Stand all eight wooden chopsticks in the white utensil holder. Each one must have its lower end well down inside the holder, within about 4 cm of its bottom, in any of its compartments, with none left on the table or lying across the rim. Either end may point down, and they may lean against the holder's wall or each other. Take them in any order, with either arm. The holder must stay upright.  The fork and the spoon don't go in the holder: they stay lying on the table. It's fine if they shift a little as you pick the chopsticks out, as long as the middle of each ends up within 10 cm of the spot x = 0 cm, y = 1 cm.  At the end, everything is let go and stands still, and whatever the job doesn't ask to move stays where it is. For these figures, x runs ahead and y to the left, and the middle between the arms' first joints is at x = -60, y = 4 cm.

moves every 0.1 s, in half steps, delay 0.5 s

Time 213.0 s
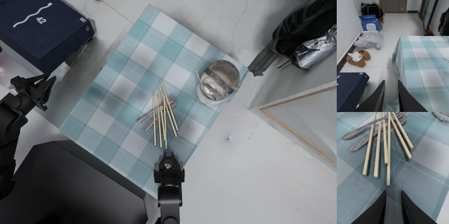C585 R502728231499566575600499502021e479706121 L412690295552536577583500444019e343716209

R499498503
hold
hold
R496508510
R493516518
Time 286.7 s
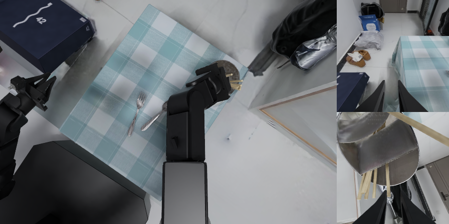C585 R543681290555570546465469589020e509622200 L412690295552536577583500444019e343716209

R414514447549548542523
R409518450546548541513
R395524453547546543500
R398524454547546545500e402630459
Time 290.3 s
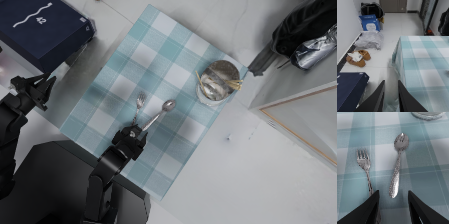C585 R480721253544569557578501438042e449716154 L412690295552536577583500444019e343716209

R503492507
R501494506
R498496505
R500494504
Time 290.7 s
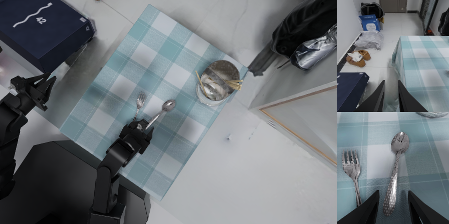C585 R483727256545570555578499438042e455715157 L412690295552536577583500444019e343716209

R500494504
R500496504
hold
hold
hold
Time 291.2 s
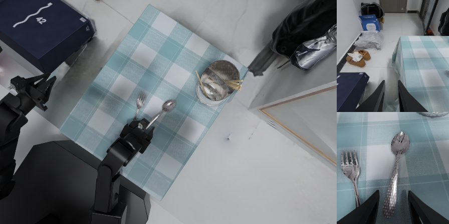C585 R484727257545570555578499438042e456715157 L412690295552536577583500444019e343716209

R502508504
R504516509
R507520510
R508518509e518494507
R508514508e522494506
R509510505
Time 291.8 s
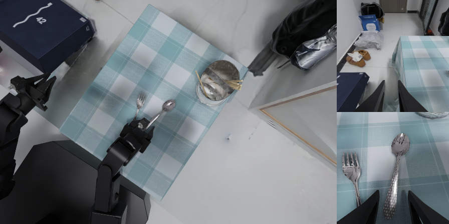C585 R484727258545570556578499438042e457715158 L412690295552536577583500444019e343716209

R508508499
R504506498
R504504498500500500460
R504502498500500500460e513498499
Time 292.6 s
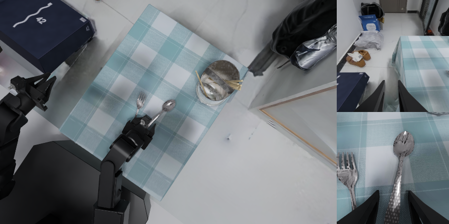C585 R485731260544570556578500438035e459714159 L412690295552536577583500444019e343716209

R503496497
R503488497
R501474508
R500462520
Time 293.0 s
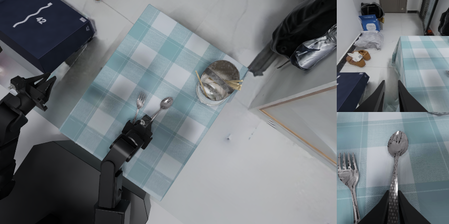C585 R485731260544570556579500438013e460714159 L412690295552536577583500444019e343716209

R496468536e518486538
R492480547e514486544
R487506536
R489526515
R485526506
R483520505
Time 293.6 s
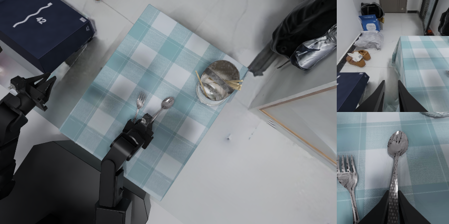C585 R486728261545571554578498437013e462713161 L412690295552536577583500444019e343716209

R483510505e502498504
R480506504e502498504
R484502504
R493496503
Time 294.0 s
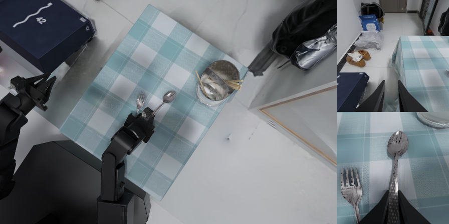C585 R487728266547569555578497438013e464711165 L412690295552536577583500444019e343716209

R493496503
R493496503
R493496503
R493498503
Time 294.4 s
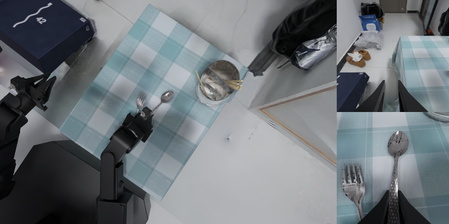C585 R485730266545570555578498438013e464711166 L412690295552536577583500444019e343716209

R494498502
hold
hold
hold
hold
R500500500500500500514
R500500500500500500508
R500500500500500500506
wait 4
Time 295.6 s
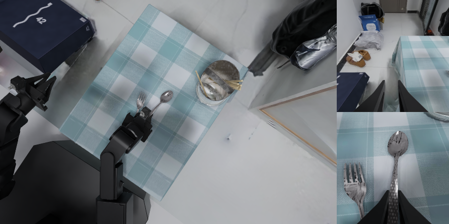C585 R485730267545570555579499438018e464711166 L412690295552536577583500444019e343716209

R494484492
R488466483
R461436454504486498517
R436422425506474498517
R421442392507462495511
R412460385508454494500
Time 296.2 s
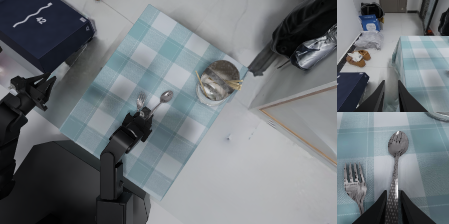C585 R485730266544571555579499438020e464711165 L412690295552536577583500444019e343716209

R430480408506468498500
R455488435504486498500
R478490474
R491494489
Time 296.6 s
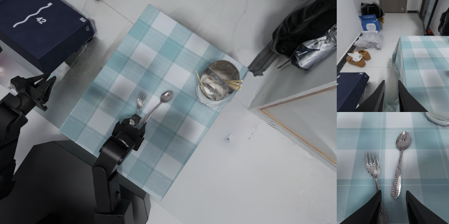C585 R475720258537570561585500448036e466712158 L412690295552536577583500444019e343716209

R499500494
R499502494
R499502494
R499502494
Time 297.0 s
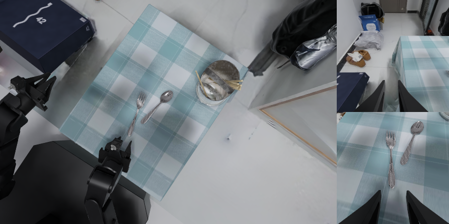C585 R463716243526568568593500464037e468713141 L412690295552536577583500444019e343716209

R499502494
hold
hold
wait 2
R506506508
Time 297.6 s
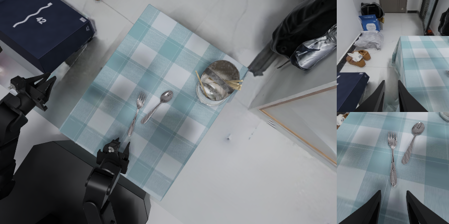C585 R463716242526568569593500464037e468713141 L412690295552536577583500444019e343716209

R508512518
R516526537496498502500
R522542556493498503500
R530538559494500502500
R524536551494500502500
R511528537
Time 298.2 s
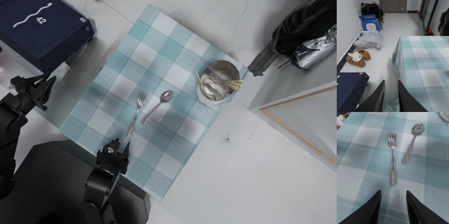C585 R463716242527567569594499465037e468713141 L412690295552536577583500444019e343716209

R506520530
R503508523
R501500517
R499494518
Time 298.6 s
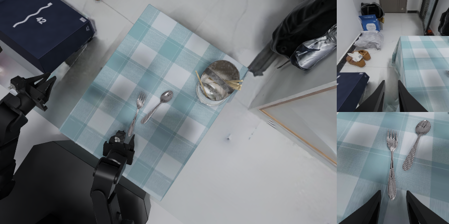C585 R467723249525570567594498467037e470712145 L412690295552536577583500444019e343716209

R499492518
R499492518
R498492516
R500494511
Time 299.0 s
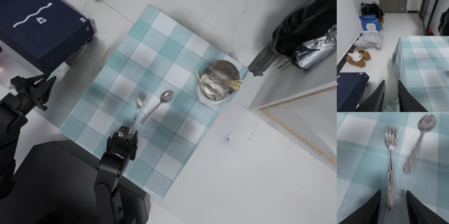C585 R468728251525571566594497467037e470712147 L412690295552536577583500444019e343716209

R500498504
hold
hold
hold
hold
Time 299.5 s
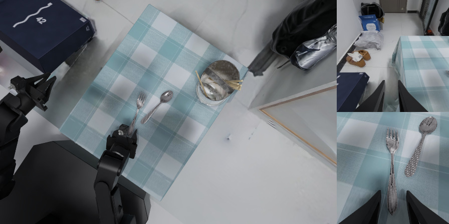C585 R468727253525571566594498467037e470712148 L412690295552536577583500444019e343716209

hold
R501508508
R502516514
R503520516
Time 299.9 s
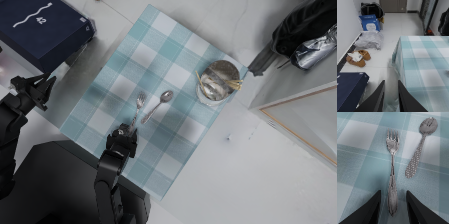C585 R468727254524571567594499467037e470712149 L412690295552536577583500444019e343716209

R503520512
R504514509
R503510507
R502506504
hold
R500502500500500500463
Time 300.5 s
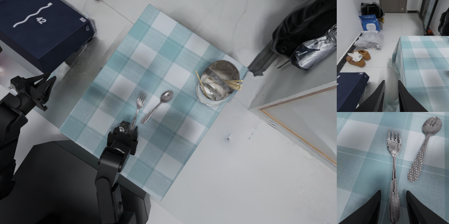C585 R468729256524570567594499467037e470712150 L412690295552536577583500444019e343716209

R500502500500500500463
R500502500500500500478
R502502499500500500490
R499502498500500500490
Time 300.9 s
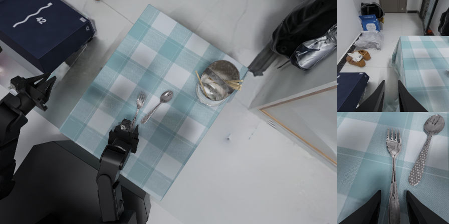C585 R469731257524571567594499467037e470712151 L412690295552536577583500444019e343716209

R499502498498500501490
R500492500
R500482500
R506470519
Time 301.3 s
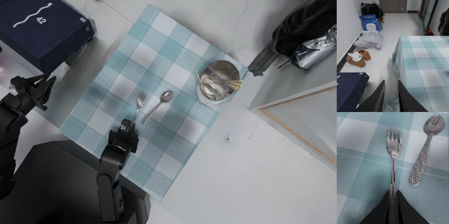C585 R468731257524570567594499467011e470712151 L412690295552536577583500444019e343716209

R511464537
R515468555
R515486556
R509514535
R508528518
R502528506
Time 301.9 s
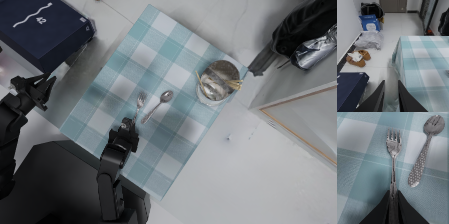C585 R469729259524572565594499467011e470711154 L412690295552536577583500444019e343716209

R500522500
R496508500
R495504498
R495502498
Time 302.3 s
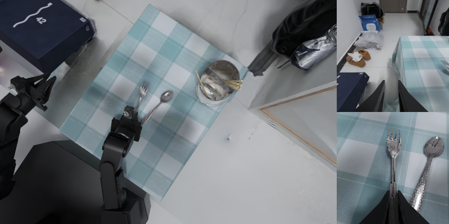C585 R472727268524570567594499467011e472710161 L412690295552536577583500444019e343716209

R495502498
R495502498
R495502498
R496502500
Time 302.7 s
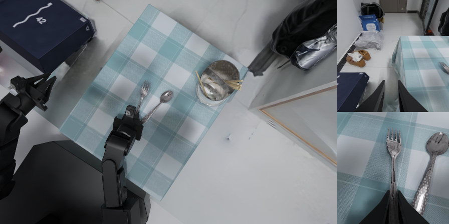C585 R472730268525571566594499467011e471710162 L412690295552536577583500444019e343716209

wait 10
R500500500500500500514
R500500500500500500513
R500500500500500500511
hold
hold
hold
R497490493
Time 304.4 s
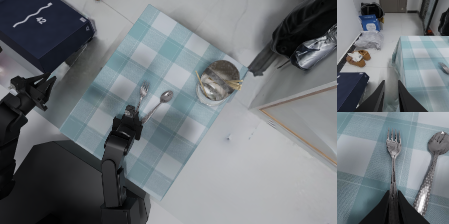C585 R472730268524571566594499467017e471710162 L412690295552536577583500444019e343716209

R496480486
R492452471
R491426458
R486410452507500495500
R490412446507500495500
R491436458505498496500
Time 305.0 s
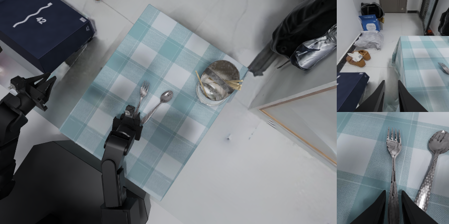C585 R471730268524572566594499467023e471710161 L412690295552536577583500444019e343716209

R497454473505498496500
R504480483
R509490490
R509498492
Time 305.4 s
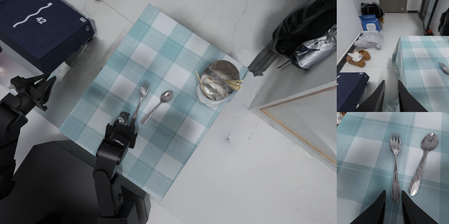C585 R468718260523572565594501466023e471711159 L412690295552536577583500444019e343716209

R509500492
R509500492
R508498492
R505498496
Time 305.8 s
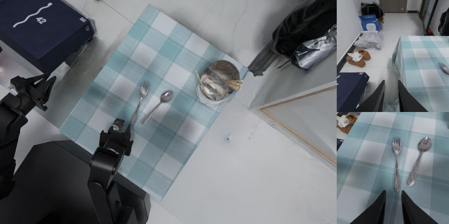C585 R466711257522571567594502467023e471711157 L412690295552536577583500444019e343716209

hold
hold
hold
hold
hold
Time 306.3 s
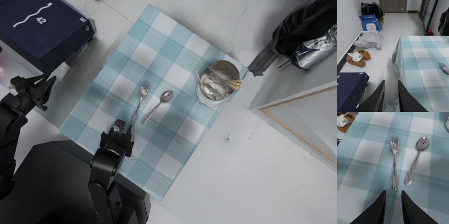C585 R467711256523571567594500467023e472711156 L412690295552536577583500444019e343716209

hold
hold
hold
hold
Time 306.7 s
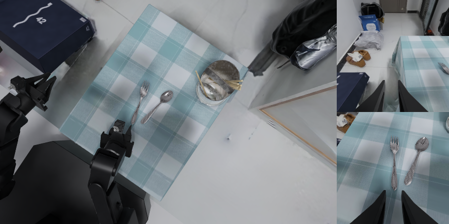C585 R467711256523571567594500467023e472711156 L412690295552536577583500444019e343716209

hold
hold
hold
hold
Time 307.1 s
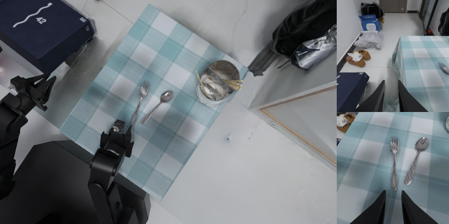C585 R467711256523571567594500467023e472711156 L412690295552536577583500444019e343716209

hold
hold
hold
hold
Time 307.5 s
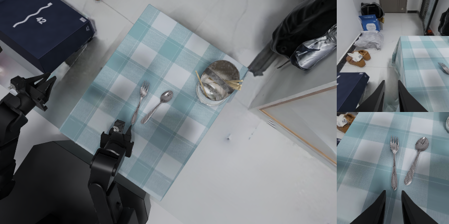C585 R467711256523571567594500467023e472711156 L412690295552536577583500444019e343716209

done
